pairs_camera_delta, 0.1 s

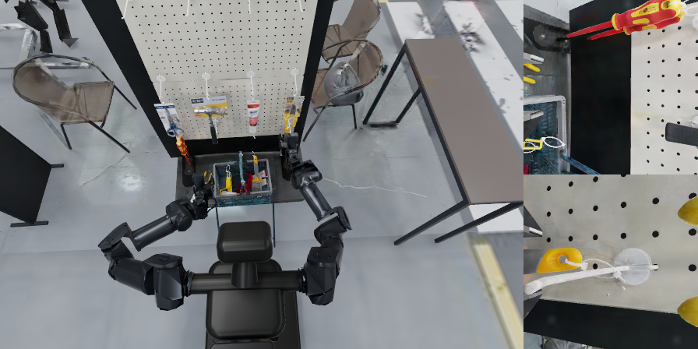R 126 -199 1457, -8 -74 67, 100 -7 5, 49. L -269 22 1377, -7 -56 82, 100 -6 4, 45. Camera 1505, 1 -46 -89

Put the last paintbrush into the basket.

R: position x=+0 y=+0 z=+0 rotation rx=-0.1 ry=+0.0 rz=+0.0 grip=-4 | L: position x=+0 y=+0 z=+0 rotation rx=-0.1 ry=+0.0 rz=+0.1 grip=+1
